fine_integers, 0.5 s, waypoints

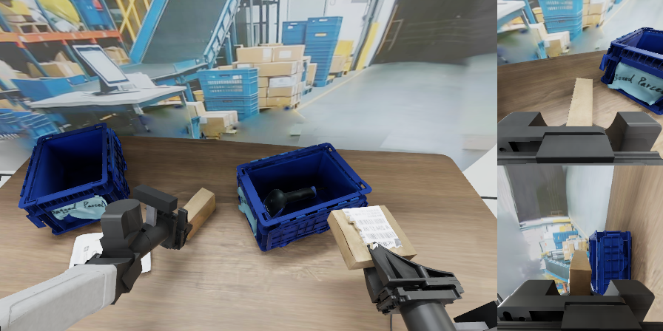R 286 -212 210, 100 3 -2, -2 0 -100, 26. L 424 171 51, 81 -35 -46, -40 -92 -1, 41. Camera 100 -10 607, 70 1 -71, 1 -100 -1
28603,-21194,20957,-12356,11975,-11730,2639,42444,17103,5133,24668,-5203,15002,4067

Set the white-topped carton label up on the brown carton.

28605,-21195,20879,-12378,12017,-11695,0,42427,16613,8744,24416,-5119,15019,0
